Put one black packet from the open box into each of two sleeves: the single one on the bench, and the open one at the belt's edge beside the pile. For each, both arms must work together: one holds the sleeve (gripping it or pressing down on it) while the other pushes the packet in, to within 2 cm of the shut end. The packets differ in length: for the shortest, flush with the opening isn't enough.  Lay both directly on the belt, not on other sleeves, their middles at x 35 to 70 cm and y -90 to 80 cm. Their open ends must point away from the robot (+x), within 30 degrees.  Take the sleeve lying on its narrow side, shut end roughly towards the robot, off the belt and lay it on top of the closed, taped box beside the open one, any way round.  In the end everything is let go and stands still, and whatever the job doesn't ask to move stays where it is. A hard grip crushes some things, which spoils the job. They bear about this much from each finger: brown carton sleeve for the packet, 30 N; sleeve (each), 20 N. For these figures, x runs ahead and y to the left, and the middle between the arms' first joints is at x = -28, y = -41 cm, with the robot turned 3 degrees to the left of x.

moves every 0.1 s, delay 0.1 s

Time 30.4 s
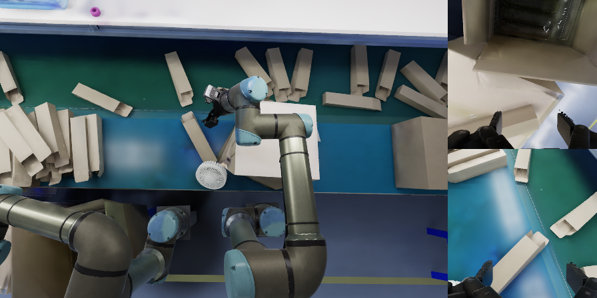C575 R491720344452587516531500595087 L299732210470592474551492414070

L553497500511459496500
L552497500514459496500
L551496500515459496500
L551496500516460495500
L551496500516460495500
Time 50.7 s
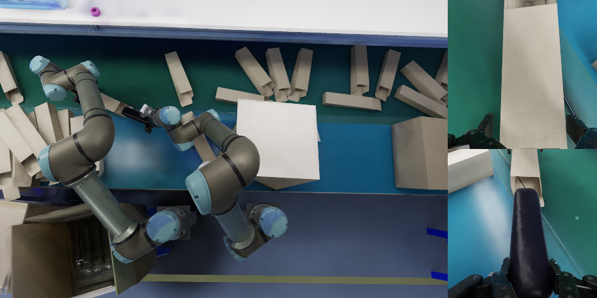C575 R415783358448582525543500590047 L340797394530595499457512410088

R500500500 L500502500500500500482
R500500500
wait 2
R497501501
R493503503500500501490
R487506506501500502490
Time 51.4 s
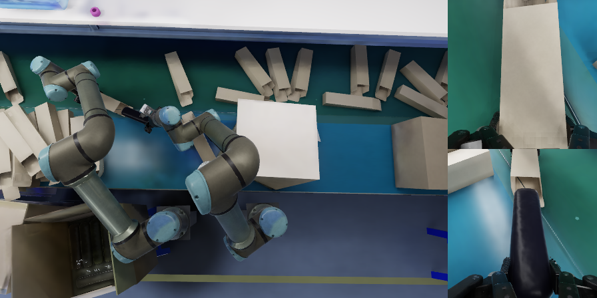C575 R414784358448582525543500590047 L341798394530595499457512410070

R483507508501501503490
R478508510502501504490
R476509512502500504490
R475510513502500504490
R475509512501500503490
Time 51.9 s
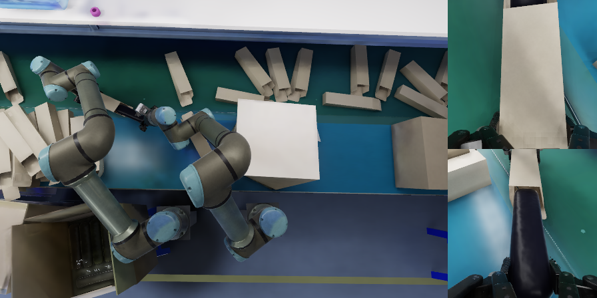C575 R404787363444578527544500590047 L341798395530595499457512410070

R474508512501500503490
R474507512
R474506513501500502490
R474506512501500502490
R477506511
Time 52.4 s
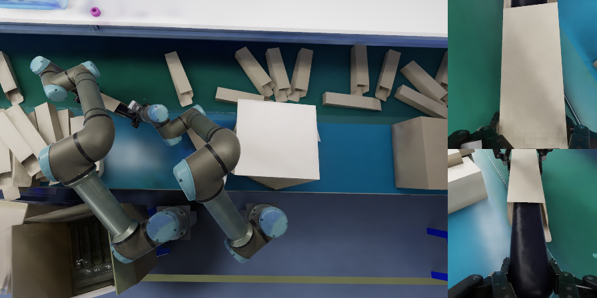C575 R392790369441575528544501590047 L341798395530595499457512410070

R480505509
R487504506500500501490
R491503504
R496502501500500501525
R498501500500500500525
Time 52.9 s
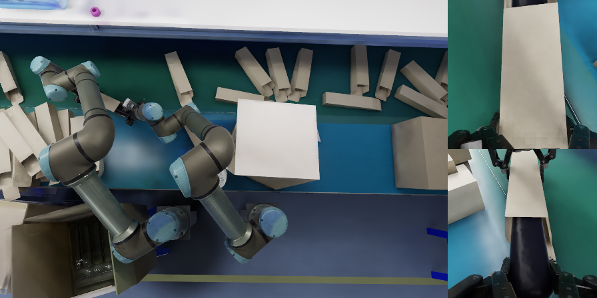C575 R386791372439574529544501590047 L341798395530595499457512410070

R508494495500500500525
R517488492500500500515
R524479489492511503500
R525475489484523506500
R516483493473536510500
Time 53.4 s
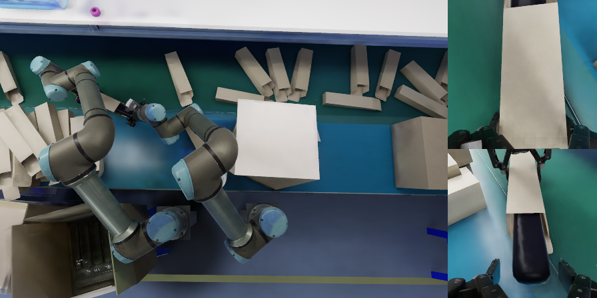C575 R393786368441575529554511583072 L341798395530595499457512410070

R507492499470540511500
R499500503467543512500
R498500502468542512500
R497500501468543512482
R497501501468542512482
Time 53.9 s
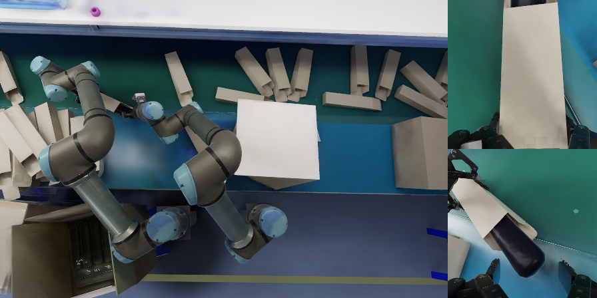C575 R394784368446579528584551518071 L341798395530595499457512410070

R498502501473535509484
R499502501479527508500
R500501501487517505500
R500501501490513504500
R500501501495506501500
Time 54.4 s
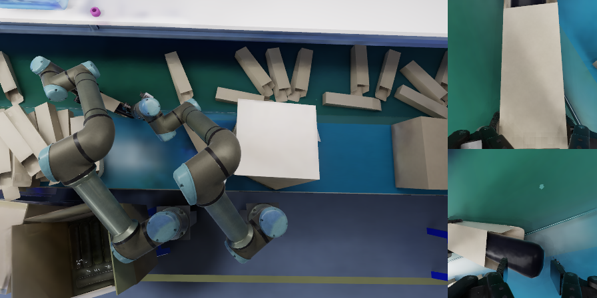C575 R393784368448582524575558467054 L341798394530595499457512410070

R501501501498503500500
hold
hold
hold
hold
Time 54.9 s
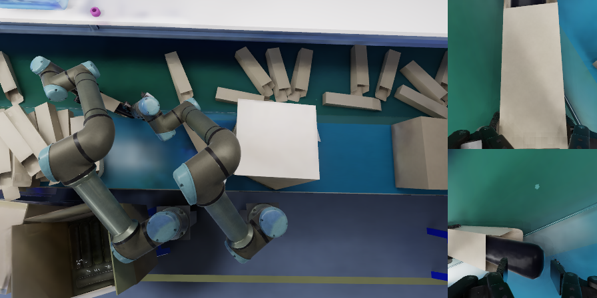C575 R393785369448582524574557465054 L341798394530595499457512410070

R495501501500499501500
R490501504501499502500
R481502509502500503500
R477502511502500504500
R474503513502500505500
R474503512502500505500
R474504512503500505500
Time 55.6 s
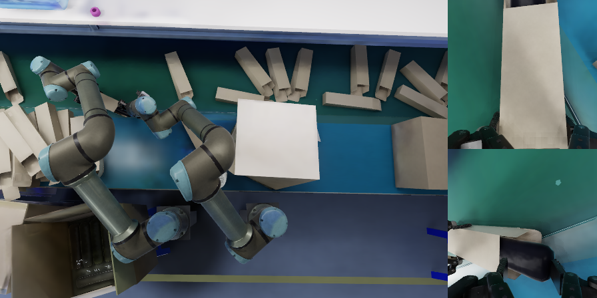C575 R383786373443578527570563467055 L341798394530595499457512410070

R474504512503500506500
R475506512503500508500
R474506512504500509500
R475508512504500509500
R474508512505500509500
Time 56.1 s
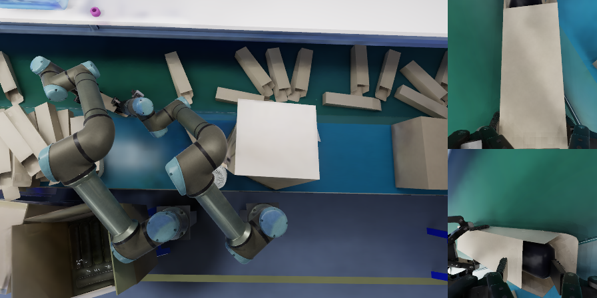C575 R371788379434569531562573471055 L340798394530596499457512410070

R477507511504501508500
R479506510503500507500
R484504508501500505500
R485503507
R488502506
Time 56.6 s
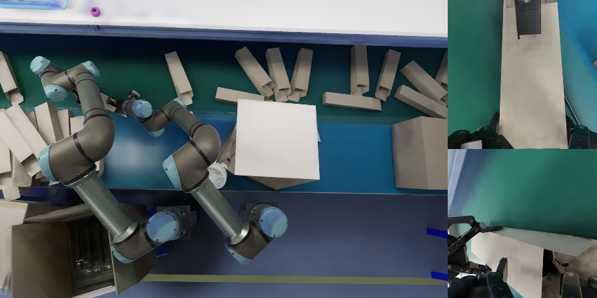C575 R362790383428560534554580474055 L341798394530595499457512410070

R489502505
R492502504
R494501503
R496502502
R497502501
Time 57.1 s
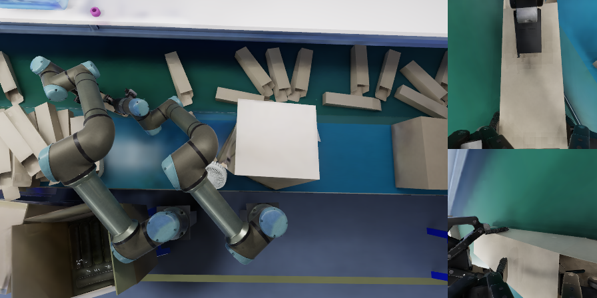C575 R359790385428560534554580474055 L341798395530595499457512410070

R498502501
hold
hold
hold
R506500497
R512499494500500499500
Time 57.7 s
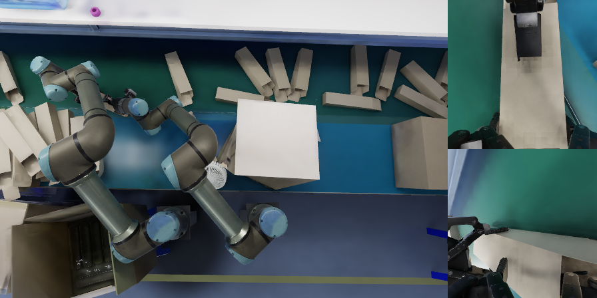C575 R358791384428561533555579473055 L341798395530595499457512410070

R525492488499500496500
R534484486498500495500
R543470481496500491500
R546460480496500490500
R551456478498497487532 L500499500
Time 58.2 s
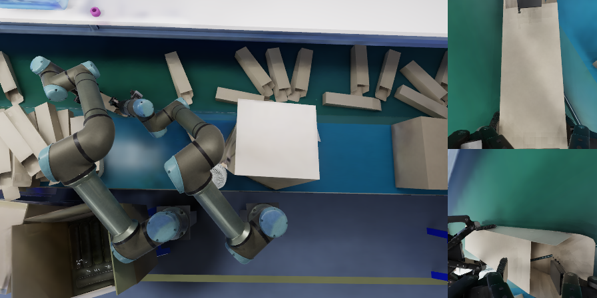C575 R374784377435570530563572470054 L341798394530595499457512410070

R554461477501494487532 L500497500
R558469476505490486531 L500494500500498500500
R560473476507488486519 L500492501500496500500
R562477477509486485506 L500490502501493500500
R562477476509485485500 L500491502501492500500
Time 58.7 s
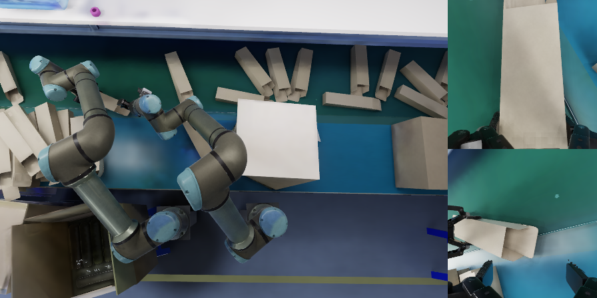C575 R400770366447581526581557485087 L341796395530595500461512409070

R561478476509485486500 L501493505501489500500
R562478476509485486500 L501496507500487500500
R562478476509486486500 L502499510500482500500
R562478476509486486500 L503499511500480500500
R561478476509486486500 L504499513500476500500
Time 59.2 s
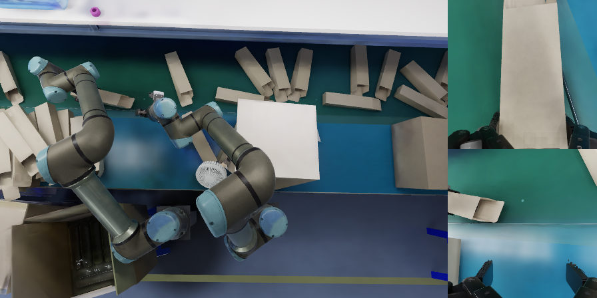C575 R428761355460588528592537513087 L341795397529595507484512402070

R562479476509485486500 L504498514500475500500
R562479476510485485500 L504498515501473500500
R562479476509485485500 L505498515501473500500
R556481478508487487500 L505499515500472500500
R550483481507488489500 L504499515500473500500
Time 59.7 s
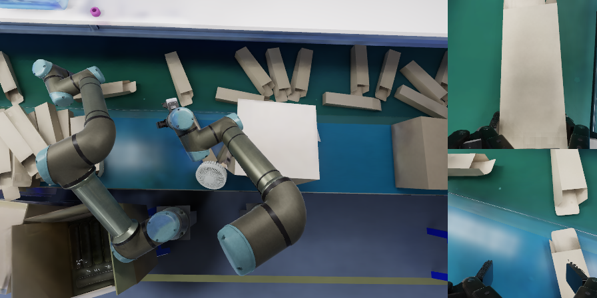C575 R456752344474591532591513538087 L343794404524595518525512404070

R538487485506491492500 L504499515500473500500
R530489488505493493500 L504498515501473501500
R519493493503496495500 L504498515500473501500
R513495496502497497500 L504498515500473500500
R506498498 L504499515500473500500
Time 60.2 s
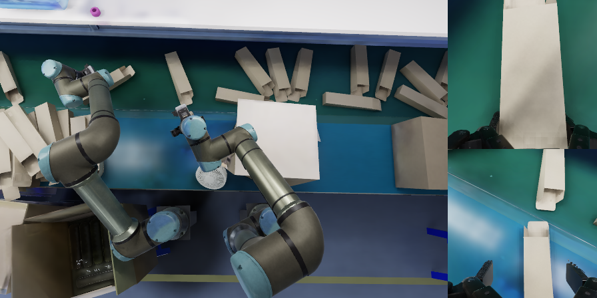C575 R468748340479591536588501548087 L345794410514596526563512424070

R503498499 L504499514501472500500
L504499514501473501500
L503498514500473500500
L504498515500473500500
L503498515500472500500
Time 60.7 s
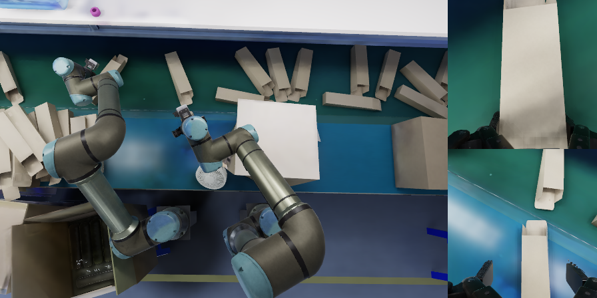C575 R469748339479591536587500549087 L346794416501596529590512458070

L504500514501475500500
L503501512500478500500
L502502510500482500500
L502505508500485500500
L501509505500490500500
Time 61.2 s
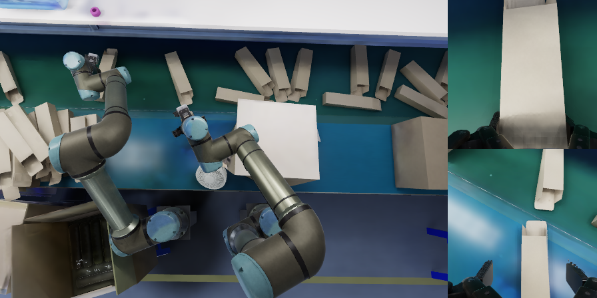C575 R469748339479591536587500549087 L347794421491596528599512490070

L501511503501493501500
L500511501500496501500
L501508501500497500500
L500506501
L500504501
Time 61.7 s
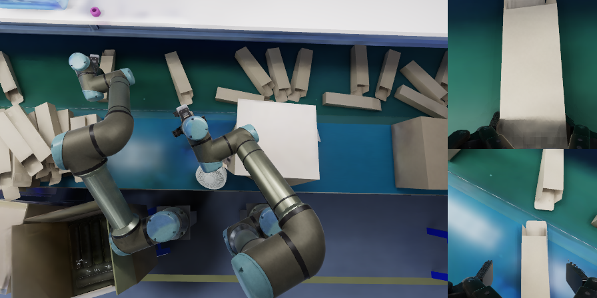C575 R469748339479591536587500549087 L347798421489596527599512498070

L500502501
hold
hold
hold
L500501501500499500518
L500501501500499500518
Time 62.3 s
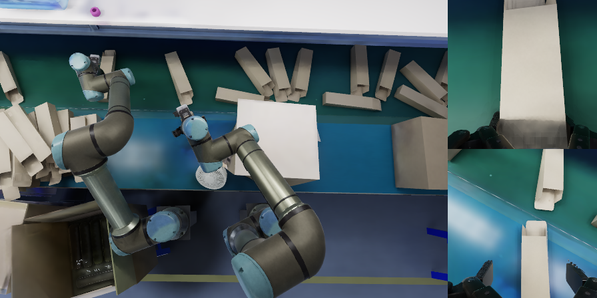C575 R469748339479591536587500549087 L347798422489596527599512498070

L500495499500499500518
L500489498500500500507
L500474494
L500464491
L499448480500501500500
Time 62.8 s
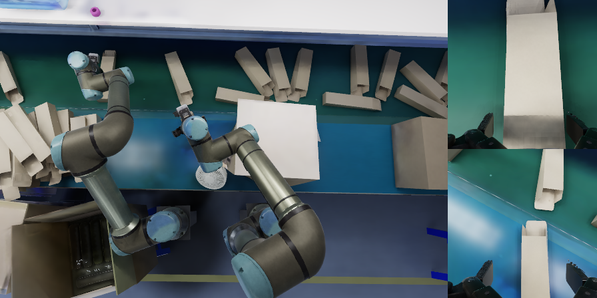C575 R469748339479591536587500549087 L348791420489596527599512498088

L497441470
L496443454500503500500
L495452445500503500500
L494462437500504500500
L493465435501504500500
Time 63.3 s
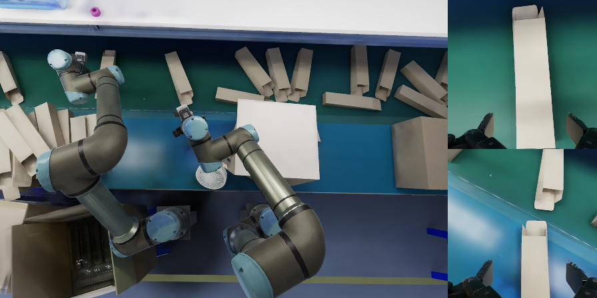C575 R469748339479591536587500549087 L346769400490596528599512494088

L493468433500505500500
L493468432500505500500
L494469432500505500500
L494471431500505500500
L494473431499507500500
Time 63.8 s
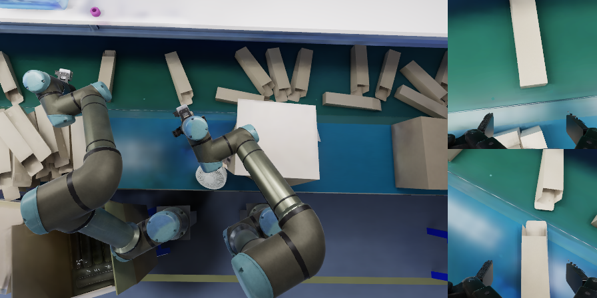C575 R469748340479591536587500549087 L344755370492595529598512486088

L493476430498508500500
L493479429497509500500
L493481428497509500500
L494484427496511499500
L494486426496511499500
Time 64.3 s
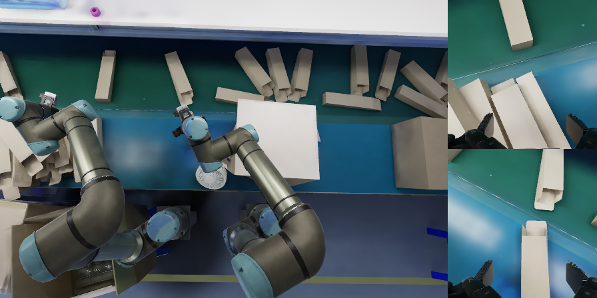C575 R469748340479591536587500549087 L341746338497597525595511471088

L494490426495513499500
L493492426495513500500
R502507496498500496500 L493495426494515499500
R504514493496501492500 L493496426494515499500
R507528486492502485500 L494497426494515499500
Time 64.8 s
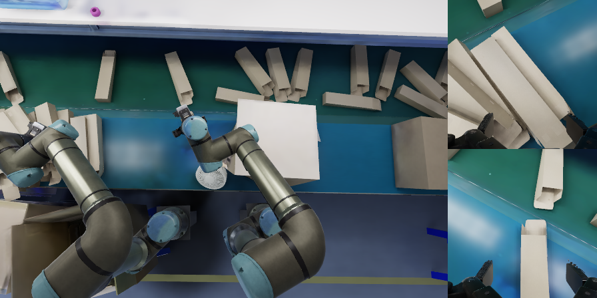C575 R470750338483592535587498549087 L338742304503599517586506450088

R510537482490503480500 L494497425494515500500
R512544479488502478500 L493497425493515499500
R512544480489502478500 L493498425493516499500
R511546487491502483500 L493497426494515499500
R510548492494502487500 L493496425494516500500
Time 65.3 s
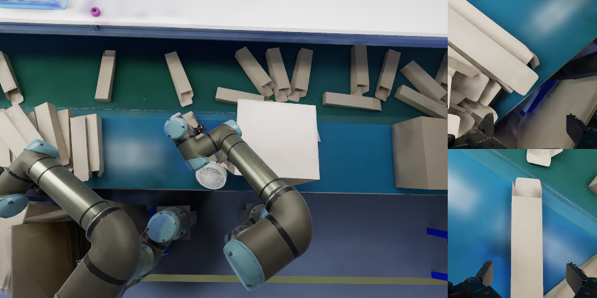C575 R475768331515597520585477547087 L336741271507600506571499430088

R509542499496501494500 L493497425494515499500
R507534501498500497500 L493497426493516500500
R505521503 L493497426493515499500
R503515501 L493497426493515500500
R502507500 L493496425494515499500
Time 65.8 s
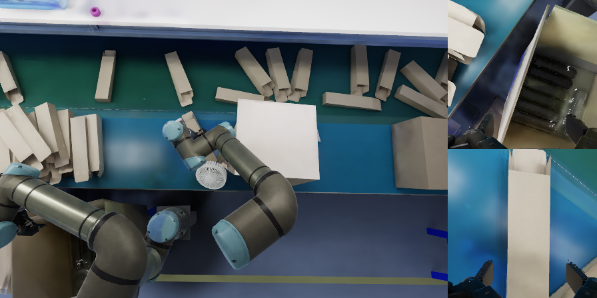C575 R478781331520597517584474547087 L333740237508599493552490415088

R501504500 L493497425494516499500
R501502500 L493497425494516499500
R500502500 L493499426493515499500
L494513431494513500477
L496527435495512500477
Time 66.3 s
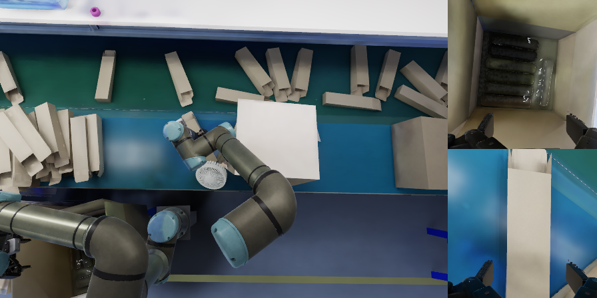C575 R478782331520597516584474547087 L330740203506598482530481407088

L500549451497508500477
L502560465498504499491
L504570478
L505571480
L507571480
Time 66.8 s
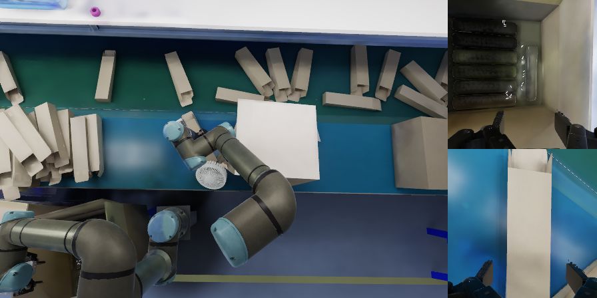C575 R478782331520596516584474547087 L330767187505598479523478405065

L507570479
L507570478
L506571478
L506571477
L507570477
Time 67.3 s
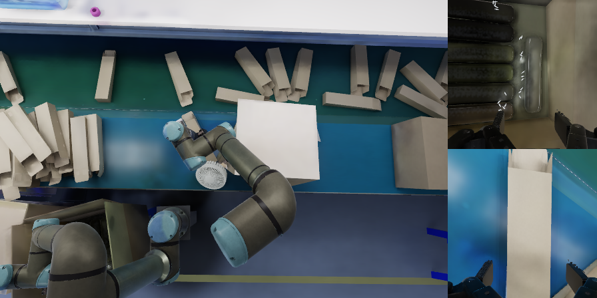C575 R478782331520596516584474547087 L333799178505598479523478405065

L507569477
L507570477
L507561478
L507552479
L506537483
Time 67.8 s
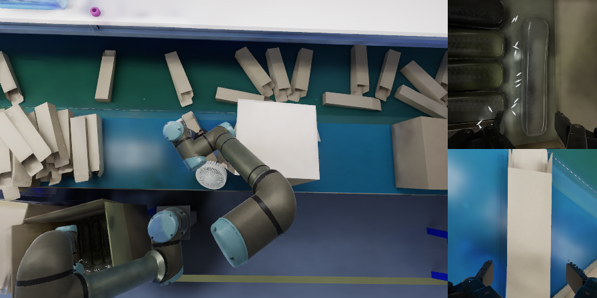C575 R478782331520596516584474547087 L335828168505598479523478405065

L504530486
L502518491
L501513493
L501505496
L501502498
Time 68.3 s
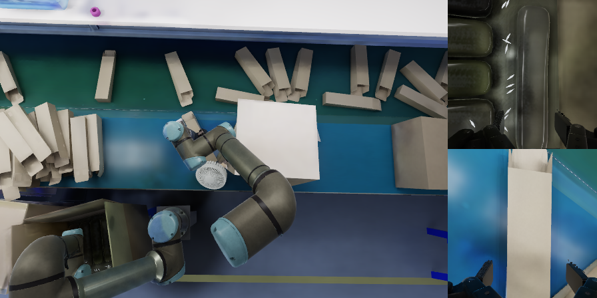C575 R478782331520596516584474547087 L336837164506598479523478405065

hold
hold
R501504500 L501502497
R501507501 L502504495
R502510501 L502507493
R503510502 L502507493
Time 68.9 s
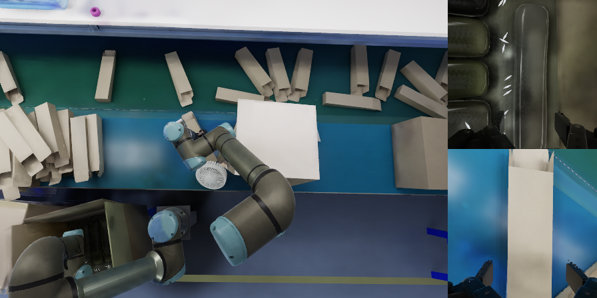C575 R478784331520596517584474547087 L337838162506598479523478405065

R503510502 L501509495
R503510502 L501509496
R503510502 L500510497
R503510502 L501509497
R503510502 L501509497
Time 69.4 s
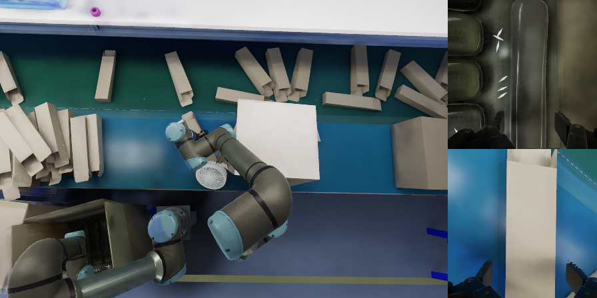C575 R479789332520596517584474547087 L337843161506598479523478405065

R503510501 L501509497
R503510501 L500509497
R503510501 L500509497
R503509502 L500509497
R502508501 L501510497
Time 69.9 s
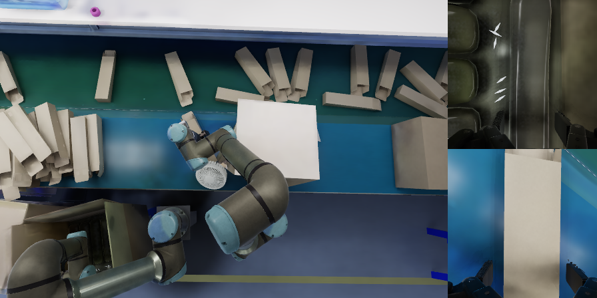C575 R480793333520596517584474547087 L337847160506598479523478405065

R502505501 L501509498
R501504500 L501508498
R501502500 L500505498
L500503498
R500500500 L500500500
